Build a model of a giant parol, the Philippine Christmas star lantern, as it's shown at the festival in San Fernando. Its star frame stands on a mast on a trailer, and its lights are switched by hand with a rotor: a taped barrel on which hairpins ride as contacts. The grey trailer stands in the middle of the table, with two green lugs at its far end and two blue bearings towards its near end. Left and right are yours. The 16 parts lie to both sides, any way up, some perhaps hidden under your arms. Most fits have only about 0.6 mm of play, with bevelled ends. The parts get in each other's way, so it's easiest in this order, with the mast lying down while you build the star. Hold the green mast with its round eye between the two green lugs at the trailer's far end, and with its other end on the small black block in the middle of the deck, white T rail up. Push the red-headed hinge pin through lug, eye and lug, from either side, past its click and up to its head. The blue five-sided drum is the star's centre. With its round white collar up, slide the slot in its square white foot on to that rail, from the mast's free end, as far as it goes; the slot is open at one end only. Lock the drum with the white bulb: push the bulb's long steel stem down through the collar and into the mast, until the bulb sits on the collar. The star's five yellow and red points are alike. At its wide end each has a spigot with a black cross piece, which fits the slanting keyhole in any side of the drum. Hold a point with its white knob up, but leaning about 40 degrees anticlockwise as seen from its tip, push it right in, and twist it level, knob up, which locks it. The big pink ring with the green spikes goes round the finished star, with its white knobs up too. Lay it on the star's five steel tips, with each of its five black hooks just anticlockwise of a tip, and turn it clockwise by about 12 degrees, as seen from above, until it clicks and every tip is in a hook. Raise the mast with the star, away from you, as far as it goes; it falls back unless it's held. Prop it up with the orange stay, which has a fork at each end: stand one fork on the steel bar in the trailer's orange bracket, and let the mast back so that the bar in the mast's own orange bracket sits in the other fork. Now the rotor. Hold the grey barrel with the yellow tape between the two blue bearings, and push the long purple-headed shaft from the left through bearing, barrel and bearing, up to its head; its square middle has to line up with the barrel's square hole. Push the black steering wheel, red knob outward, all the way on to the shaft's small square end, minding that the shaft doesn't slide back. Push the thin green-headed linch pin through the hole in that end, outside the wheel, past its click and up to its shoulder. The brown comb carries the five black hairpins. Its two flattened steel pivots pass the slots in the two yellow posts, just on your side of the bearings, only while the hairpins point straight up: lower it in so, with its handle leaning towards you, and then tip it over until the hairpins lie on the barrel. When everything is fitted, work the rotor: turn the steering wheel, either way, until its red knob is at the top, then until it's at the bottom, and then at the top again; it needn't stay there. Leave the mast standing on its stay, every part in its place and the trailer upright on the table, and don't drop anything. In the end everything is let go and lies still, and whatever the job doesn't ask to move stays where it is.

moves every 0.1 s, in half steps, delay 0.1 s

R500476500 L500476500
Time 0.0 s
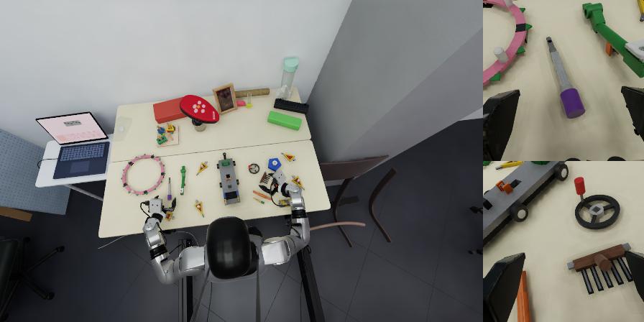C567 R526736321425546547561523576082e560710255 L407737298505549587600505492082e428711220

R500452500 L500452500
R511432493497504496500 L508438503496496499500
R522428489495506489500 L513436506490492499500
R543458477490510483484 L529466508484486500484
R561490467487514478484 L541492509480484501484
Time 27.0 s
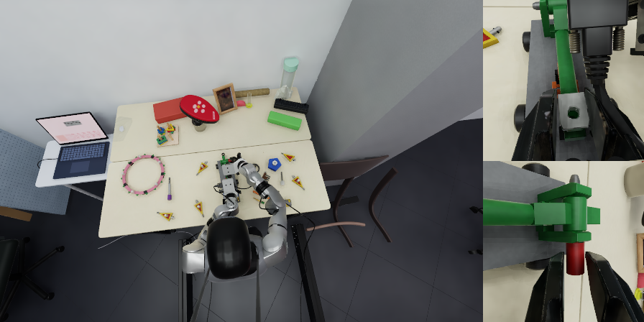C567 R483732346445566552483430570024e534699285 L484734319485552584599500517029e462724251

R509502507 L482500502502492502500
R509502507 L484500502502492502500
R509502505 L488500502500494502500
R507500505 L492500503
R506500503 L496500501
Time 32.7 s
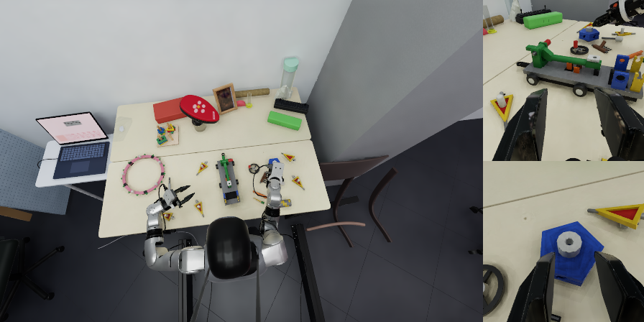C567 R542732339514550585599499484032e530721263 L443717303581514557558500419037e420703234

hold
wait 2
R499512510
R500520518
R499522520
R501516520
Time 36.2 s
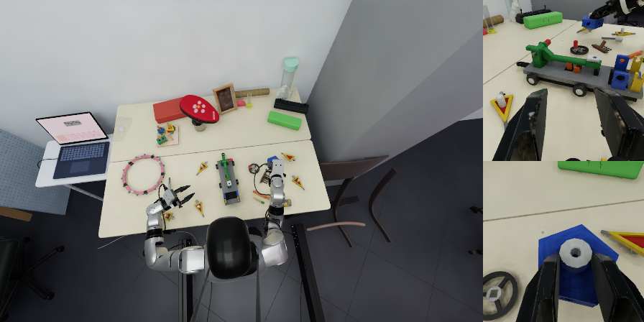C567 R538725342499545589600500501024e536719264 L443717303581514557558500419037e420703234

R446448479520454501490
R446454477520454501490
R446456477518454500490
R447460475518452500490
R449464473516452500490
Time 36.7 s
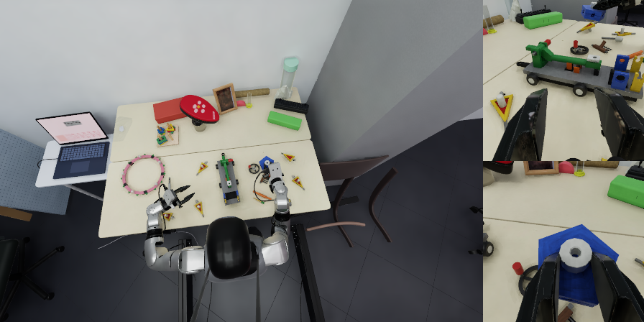C567 R528717336469534589594497534024e544719260 L443717303581514557558500419037e420703234

R451468472514454500490
R451470472512454498490
R451474472510454497490
R453478470508454497490
R455484470504454497490
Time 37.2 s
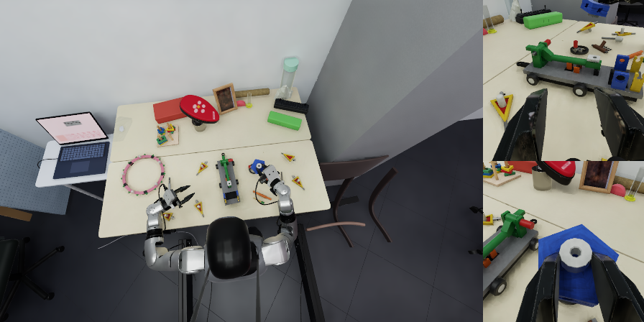C567 R517711330441529575576491564024e550716259 L443717303581514557558500419037e420703234

R457488470505454495490
R457488470503454494490
R456492468503454494490
R456494468501456494490
R458498468499456494490
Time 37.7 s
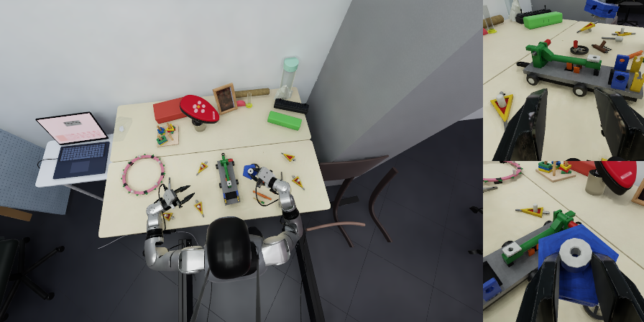C567 R507710323420533550549487586024e554712262 L443717303581514557558500419037e420703234

R457500470497456494490
R459504471495456491490
R460508469495458491490
R460514469493458491490
R460518469491458491490
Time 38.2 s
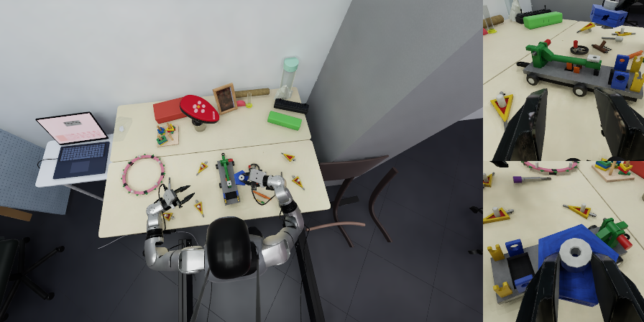C567 R497712315410540519515488598024e554708268 L443717303581514557558500419037e420703234

R461524471489462489490
R465528473491466489490
R472522480493474493490
R479518489495482495490
R483514494496486498490
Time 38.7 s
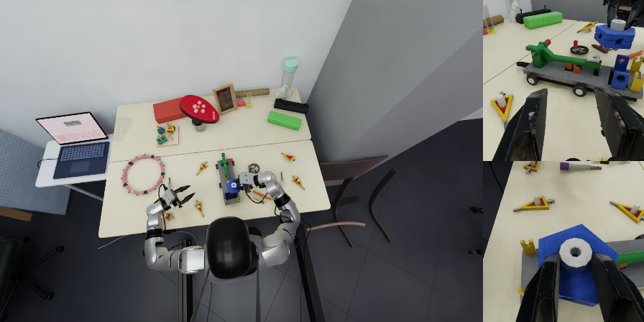C567 R489718308413548491488496599025e551706274 L443717303581514557558500419037e420703234

R484512496498488500490
R488508498500490502490e497488512
R490504501500492502490e501486510
R488500500500492502490
R486500500499494504490
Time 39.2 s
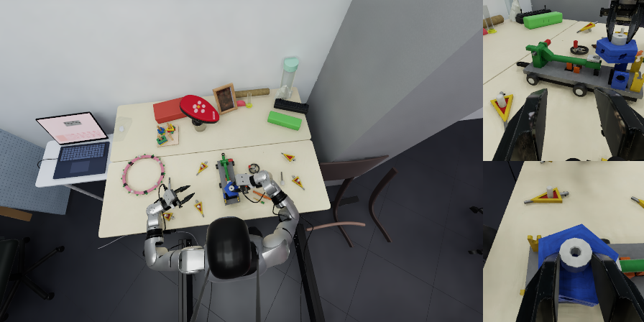C567 R486723305416551481478500598025e549705276 L443717303581514557558500419038e420703234

R488500500499494504490
R492496503
R495492507
R497492508
R497492508
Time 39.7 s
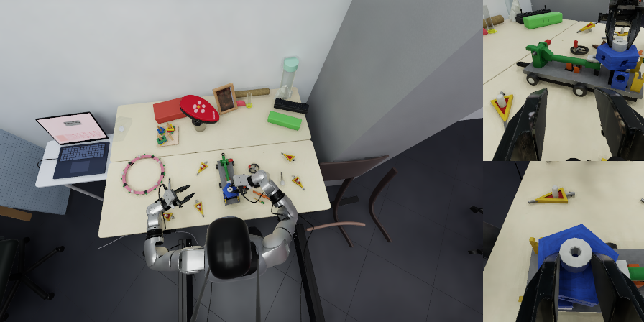C567 R485724304417551478474501597025e548705276 L443717303581514557558500419038e420703234

R499490508
R499490508
R499492506
R499492506
R499492504
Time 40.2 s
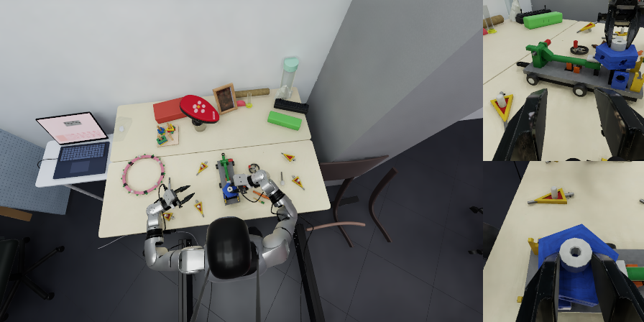C567 R485724305417551478475501597025e547705276 L443717303581514557558500419038e420703234

R500496502
hold
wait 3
R499498504500510500490
R501500506498520500490
R501500504498516500490
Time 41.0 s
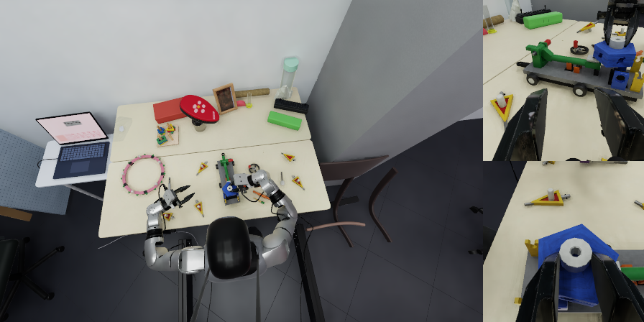C567 R484724306416550481478500598025e547705276 L443717303581514557558500419038e420703234

R502500502498508500490
hold
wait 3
R502500502
R501500504
R501502508
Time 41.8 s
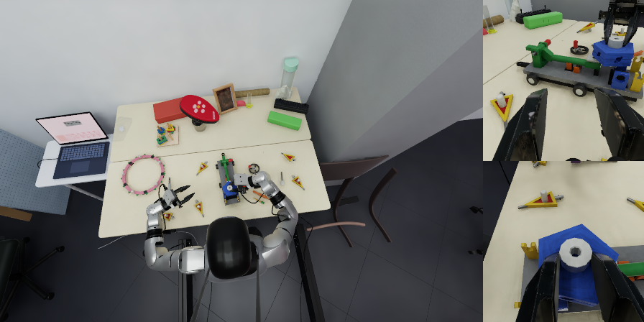C567 R484723306415550485483500599025e548705276 L443717303581514557558500419038e420703234

R498500512
R496500514
R494502513
R496504518
R496504520
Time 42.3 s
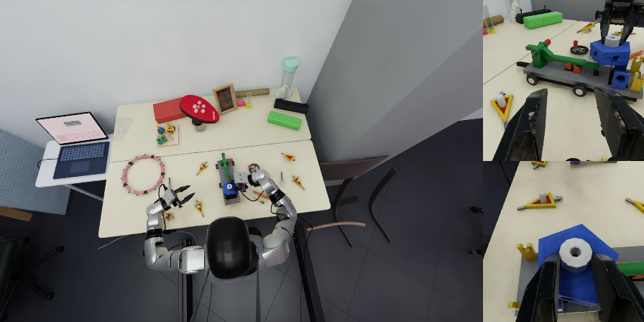C567 R484723308415549483482502598025e547705277 L443717303581514557558500419038e420703234

R497504526506504499490
R500500500500500500490
R500500500
hold
hold
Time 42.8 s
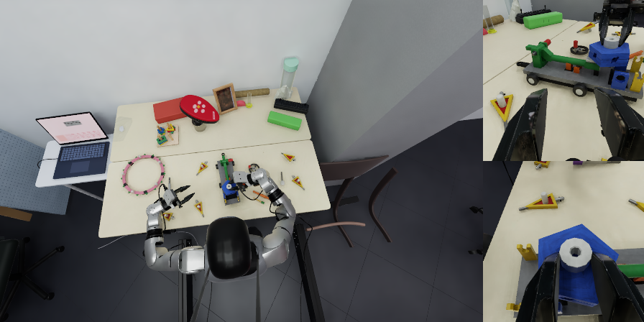C567 R483724308415549481480503598025e546705277 L443717303581514557558500419038e420703234

hold
R501500496
R503502490
R504502486504506499490
R502500486506510499490
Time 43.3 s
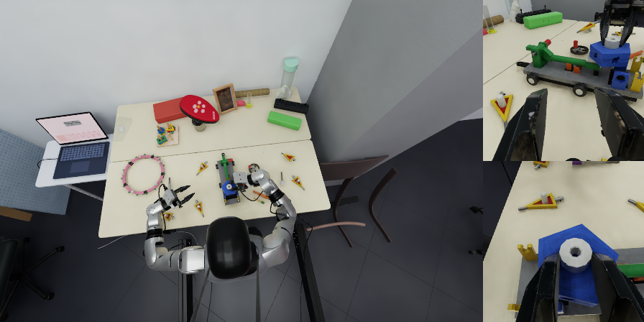C567 R484724307415549483482502598025e547705277 L443717303581514557558500419038e420703234

R499498490506508499490
R499498496
hold
hold
hold
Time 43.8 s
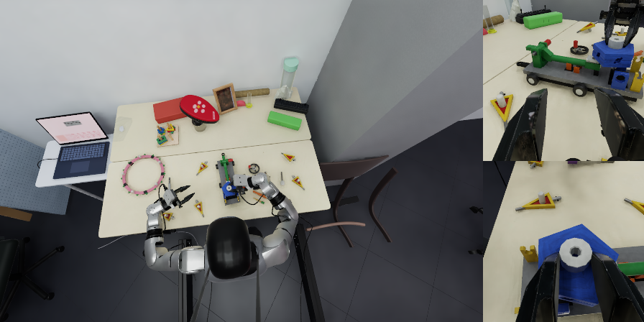C567 R484723306414550488486499599025e548706275 L443717303581514557558500419038e420703234

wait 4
R502502502
R499502506
R499502508498500500490
R497500512
R495500511
R492500513
R492502517
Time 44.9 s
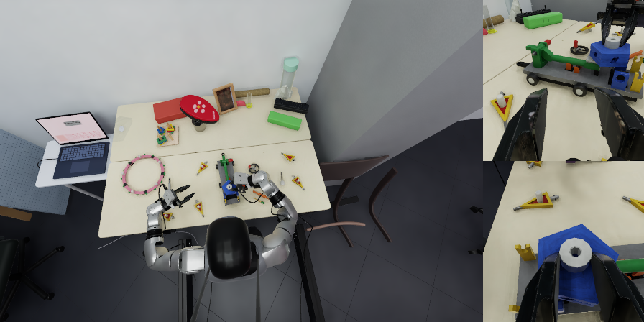C567 R484724307414550487485502599025e547705276 L443717303581514557558500419038e420703234

R494502519
R495500524504504499490
R500500500500500500490
hold
hold
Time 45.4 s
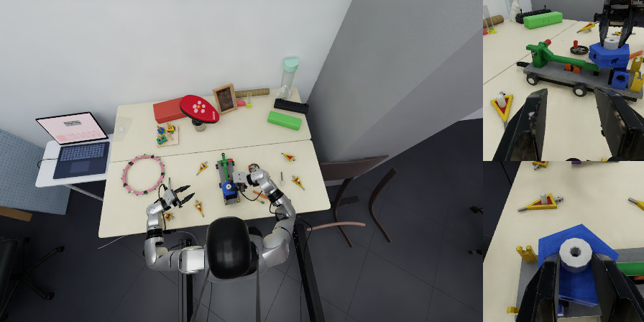C567 R483724308415549482482504598025e546705277 L443717303581514557558500419038e420703234

hold
hold
R500500498
R501498492
R500498488504508499490
R496496485506512499490
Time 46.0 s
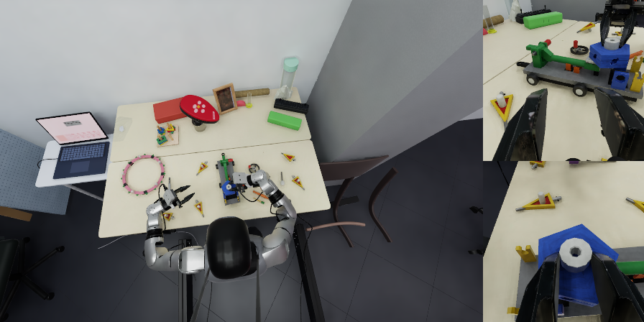C567 R483724307414549485484502599025e547705276 L443717303581514557558500419038e420703234

R496496487504508499490
R495496491
R496496498
R496498498
R498498498
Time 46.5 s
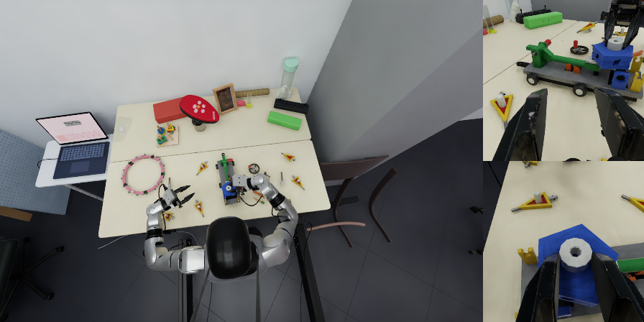C567 R483724306414551491490500599025e548706274 L443717303581514557558500419038e420703234

R498498498
R498498498
R498498498
hold
R498498500
R496496499500496502490
R496498503
R497500506
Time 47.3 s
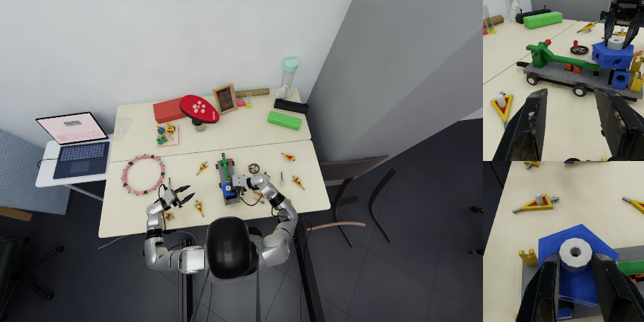C567 R483723306414550490488500599025e548706275 L443717303581514557558500419038e420703234

R499502510
R498502512
R496504514
R496504516
R498504518
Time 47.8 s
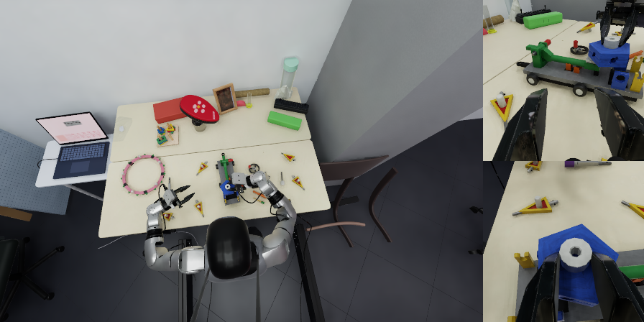C567 R482723307414549487486501599025e546706276 L443717303581514557558500419038e420703234

R499504522
R499504526504506499490
R500504528506508499490
R502504532506508497490
R500500500500500500490
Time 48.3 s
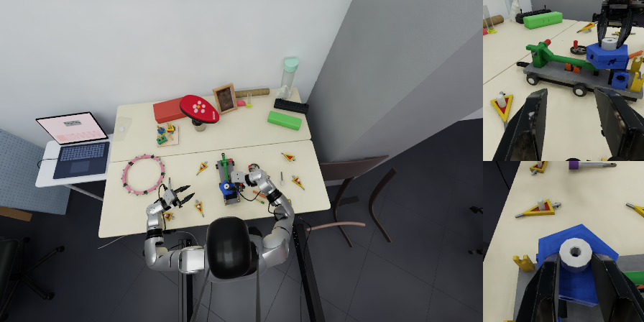C567 R481723308414547483483505598025e544705277 L443717303581514557558500419038e420703234

R500500500500500500490
hold
R501498504
R501500504
hold
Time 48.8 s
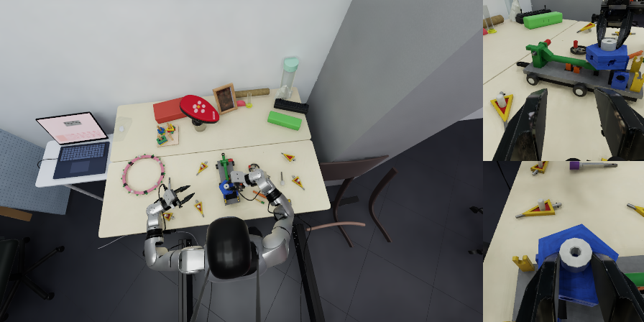C567 R480723308414547482483505598025e544705278 L443717303581514557558500419038e420703234

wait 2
R502500496
R503502490
R502502488
R506500487500500498490
R510500487502502498490
R514502488504506497490
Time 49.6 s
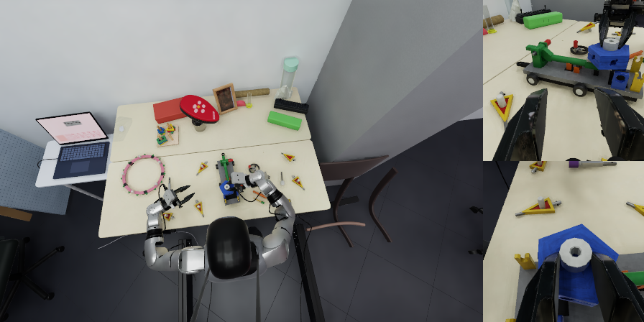C567 R481724307414549485484503599025e546705277 L443717303581514557558500419038e420703234

R512502487506508497490
R507500491504504499490
R503498494
hold
hold
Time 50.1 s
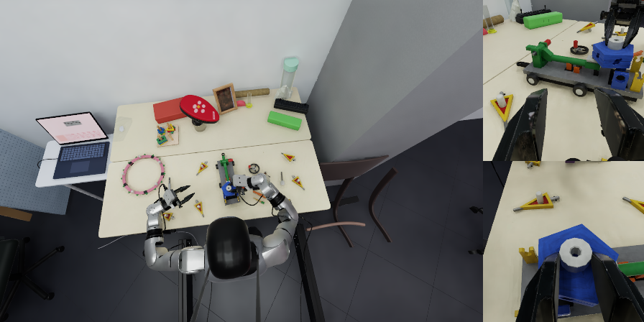C567 R483724306414550490488499599025e548706275 L443717303581514557558500419038e420703234

R501502496
R501502496
R501502496
hold
R504502501500498500490
R506502503500494500490
R505502507
R503500510
R498502512
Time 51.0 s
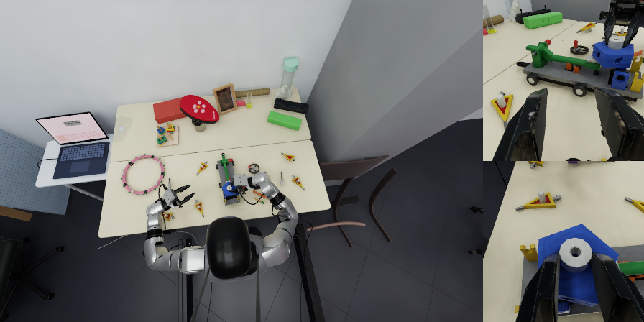C567 R484724306414550488486500599025e548706275 L443717303581514557558500419038e420703234

R496502514
R494502515
R494502517
R496502518
R497502524
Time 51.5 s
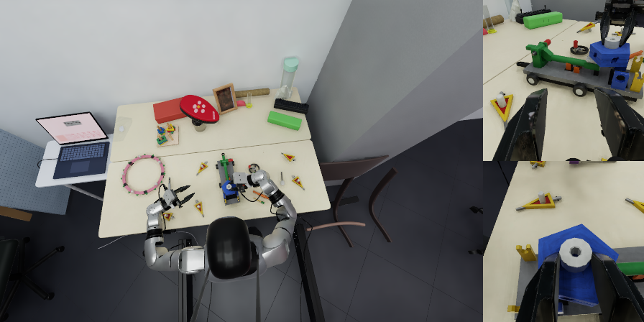C567 R483724307415549484483502598025e547705277 L443717303581514557558500419038e420703234

R496502528504506499490
R496502530506506499490
R500500500500500500490
R500500500500500500490
hold
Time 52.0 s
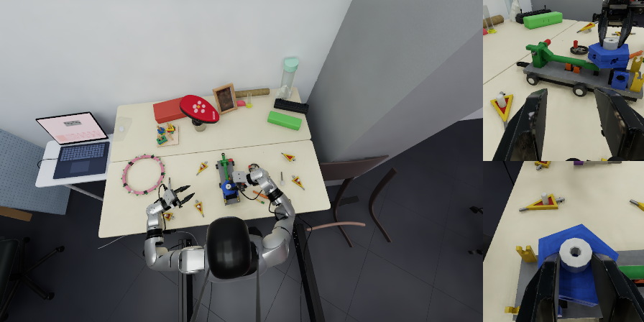C567 R483724308415549481480504598025e545705278 L443717303581514557558500419038e420703234

hold
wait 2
R500500498
R501500492
R502500488
R502500486504508499490
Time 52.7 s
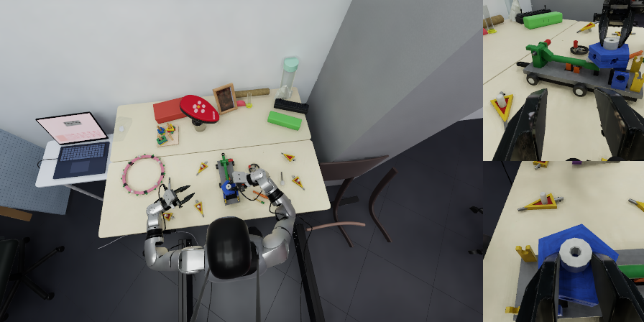C567 R483724308415549482481503598025e546705277 L443717303581514557558500419038e420703234

R502498484508514499490
R502498486506512499490
R501498492
R498496498
hold
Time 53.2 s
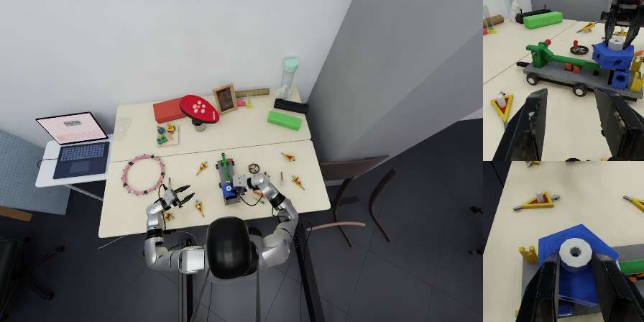C567 R483724306414551490488500599025e548706274 L443717303581514557558500419038e420703234

hold
R501498496
hold
hold
hold
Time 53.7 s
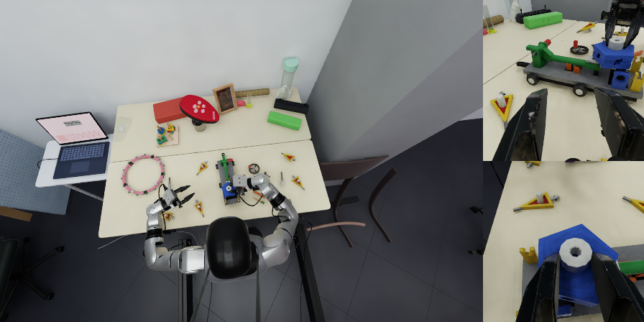C567 R483724306414550490488499599025e549706274 L443717303581514557558500419038e420703234

hold
R500500502498498500490
R501500504498496500490
R501500508
R497500508
R495500509
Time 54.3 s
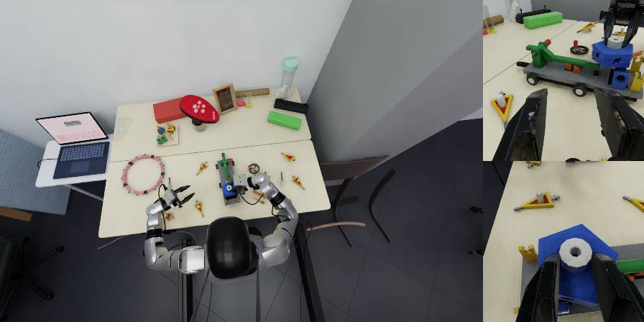C567 R484724307414550489487500599025e548706275 L443717303581514557558500419038e420703234

R495502511
R494502515
R494502517
R496502518
R495502524
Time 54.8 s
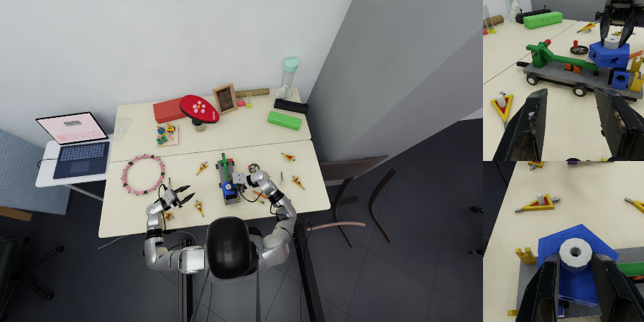C567 R483724308414549485484503599025e546705277 L443717303581514557558500419038e420703234

R496502528506504499490
R496502530506506499490
R498502534508508499490
R500500500500500500490
R500500500
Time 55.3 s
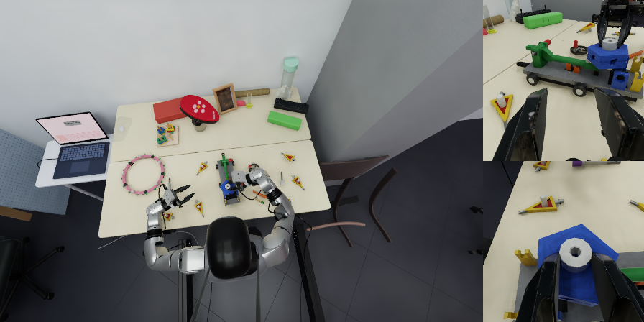C567 R482724308414548480481505598025e545705278 L443717303581514557558500419038e420703234

hold
hold
hold
R502500498
R503498492
R501498490
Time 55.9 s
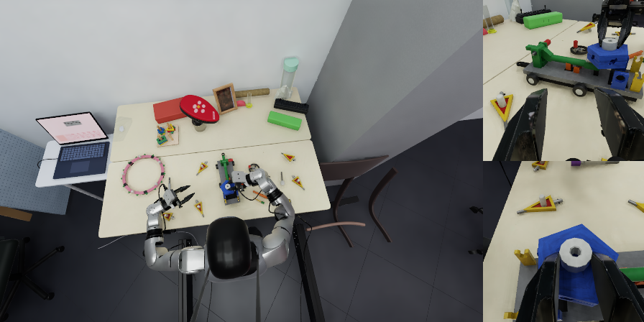C567 R482724308415549482482504598025e545705277 L443717303581514557558500419038e420703234

R503498488504506499490
R507498489508510499490
R507496491508508499490
R501494494506504501490
R498496498
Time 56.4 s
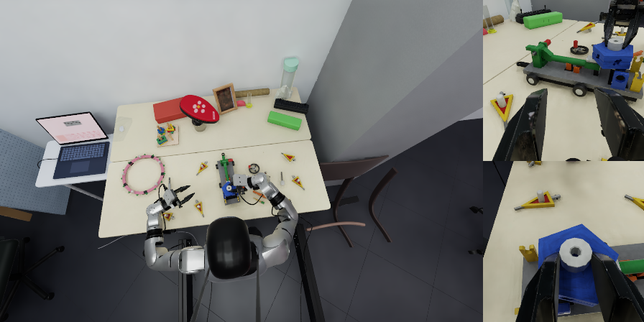C567 R483724306415551489487501599025e548706275 L443717303581514557558500419038e420703234

hold
hold
hold
R502500500498496500490
R502500502
R501500506
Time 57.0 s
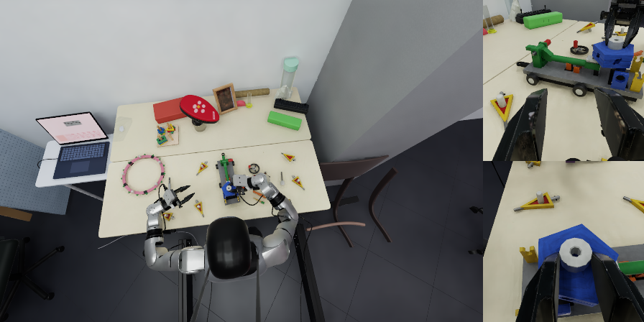C567 R484724306414550489487500599025e548706275 L443717303581514557558500419038e420703234

R499500508500496500490
R497500510
R495500511
R494502513
R494502517
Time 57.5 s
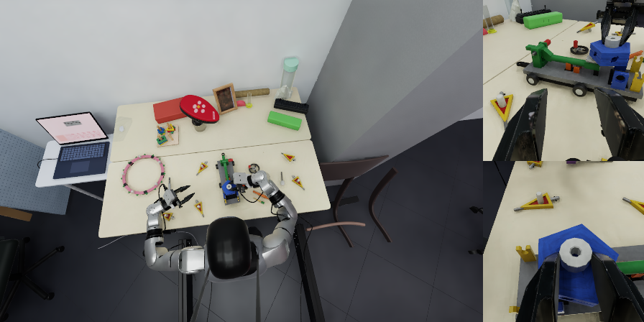C567 R483723307414550486485502599025e547705276 L443717303581514557558500419038e420703234

R496502520
R495502526504504501490
R496502530506506499490
R496502532508508499490
R500500500500500500490
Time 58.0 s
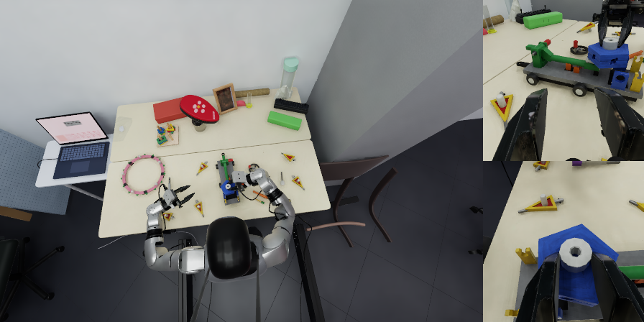C567 R482724308415548481481505598025e545705278 L443717303581514557558500419038e420703234

R500500500
hold
hold
hold
Re515474510
Re528450518
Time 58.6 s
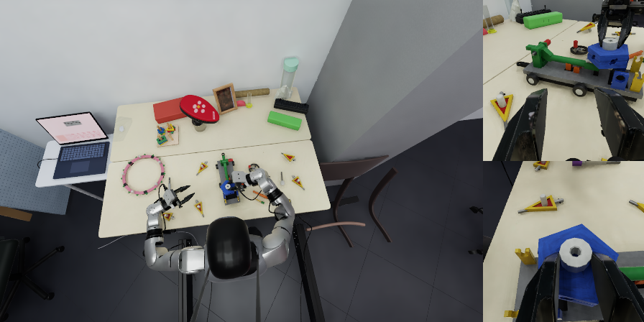C567 R482724308415549481481505598025e545704278 L443717303581514557558500419038e420703234

Re526446519
R494500501
hold
R506500503
R508500503
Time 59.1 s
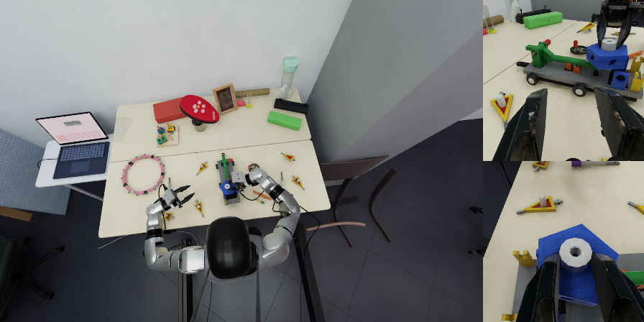C567 R482724308414548481481504598025e548698280 L443717303581514557558500419038e420703234

R504500502
hold
hold
hold
R505500491
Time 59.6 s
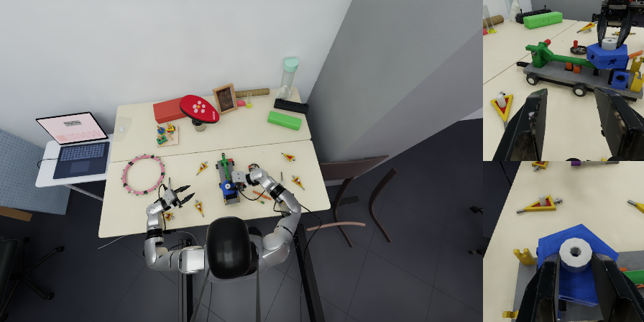C567 R482724308415549482481504598025e550697280 L443717303581514557558500419038e420703234

R507498479
R509486477499510508490
R508474481498522516490
R501468492501534520490
R493470495503538521490
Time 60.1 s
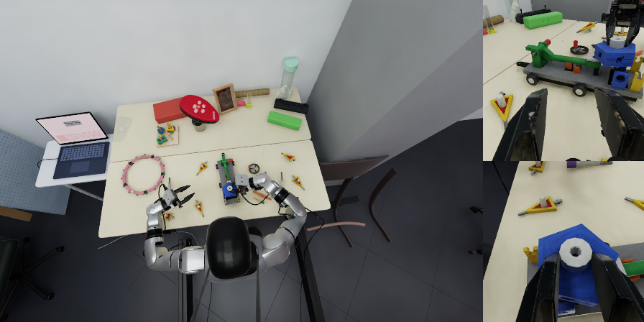C567 R485723305411545490491504600025e555698276 L443717303581514557558500419038e420703234

R488478497502540518490
R490484499502540516490
R490486499500542512490
R492488499501544510490
R493490495499542508490
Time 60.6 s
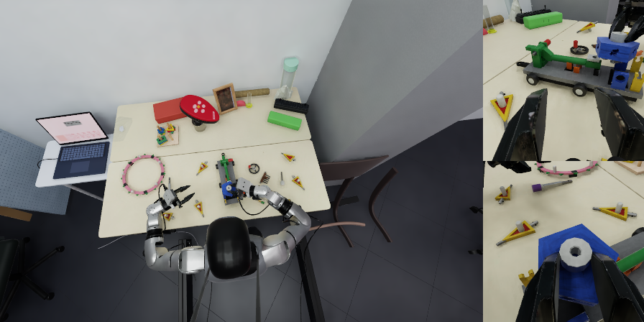C567 R483720306409536521524504597025e559703268 L443717303581514557558500419038e420703234

R497492494497542506490
R499492494496544501490
R501494494494544499490
R503498494494544497490
R506500497493544495490
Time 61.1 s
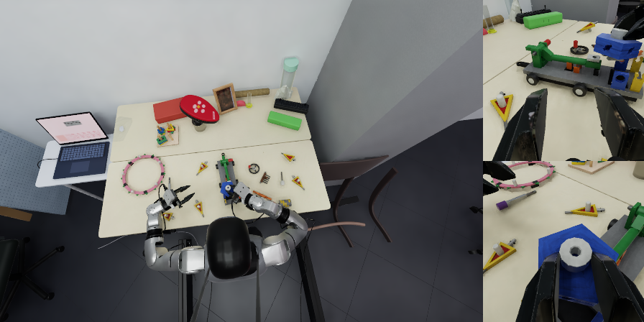C567 R483719306421535550555507583025e556709264 L443717303581514557558500419038e420703234

R506502497493542491490
R506504497493542489490
R506506497496542487490
R503512492494540485490
R501516492494530485490
